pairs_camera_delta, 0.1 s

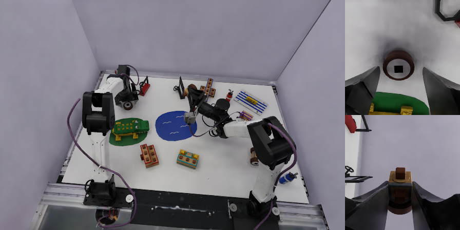R 78 -105 885, -82 -50 27, 5 -54 -84, 31. L -256 -68 1063, -13 21 97, 96 -23 18, 73. Camera 882, 3 -56 -83

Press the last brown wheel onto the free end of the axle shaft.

R: position x=+0 y=+0 z=+0 grip=-31 | L: position x=-2 y=+10 z=+10 rotation rx=-0.9 ry=-0.9 rz=-0.6 grip=+1
